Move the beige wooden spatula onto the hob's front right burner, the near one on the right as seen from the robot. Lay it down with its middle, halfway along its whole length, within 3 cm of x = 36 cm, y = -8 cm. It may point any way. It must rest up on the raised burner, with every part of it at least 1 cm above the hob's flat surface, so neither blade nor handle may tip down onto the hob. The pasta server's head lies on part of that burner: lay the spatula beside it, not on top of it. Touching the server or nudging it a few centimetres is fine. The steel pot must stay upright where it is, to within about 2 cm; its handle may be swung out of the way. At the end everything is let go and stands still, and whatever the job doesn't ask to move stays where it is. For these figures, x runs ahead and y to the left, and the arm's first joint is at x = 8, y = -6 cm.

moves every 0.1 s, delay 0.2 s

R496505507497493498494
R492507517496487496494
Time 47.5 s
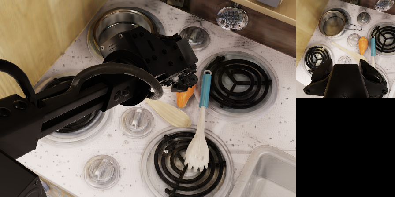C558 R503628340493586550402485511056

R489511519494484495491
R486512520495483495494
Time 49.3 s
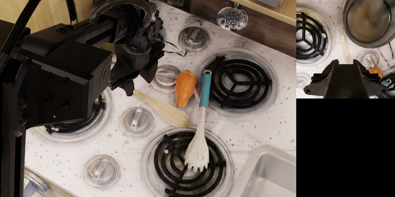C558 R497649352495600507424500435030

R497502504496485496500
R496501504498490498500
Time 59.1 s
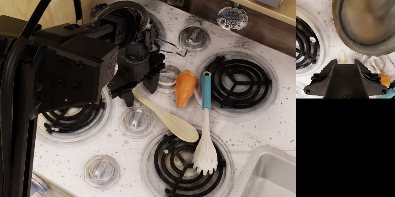C558 R498657353500600500420500441035

R499503497
R500504499500500500465
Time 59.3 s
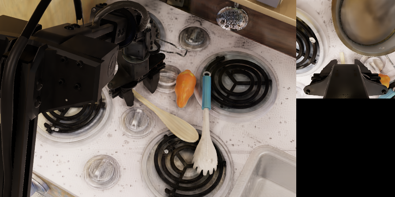C558 R498657353500600500420500441035

R499506498499500500465
R499506498499500500479
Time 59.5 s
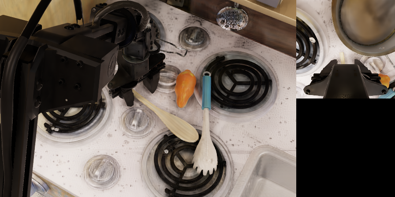C558 R498657353500600500420500441029

R500506498499500500494
R500506498499500500494
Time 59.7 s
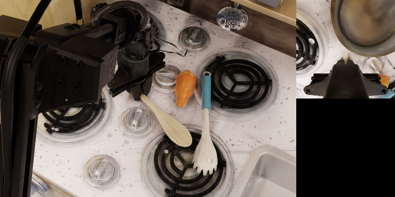C558 R498657353500600501419501441007

R500506497499500500494
R500500497
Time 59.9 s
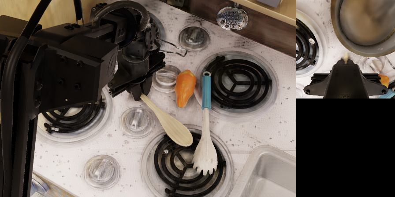C558 R498657353500600501419501441007

R500494498
R501491499498503500494
R502488500498505499494
R505485501497510498494
R508481503497514498494
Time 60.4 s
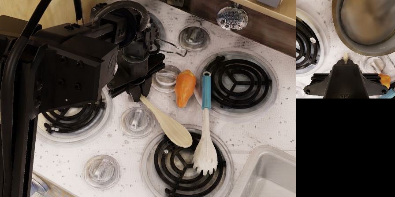C558 R498657352500600499418499442007

R511481499499514498494
R511482494501515499494
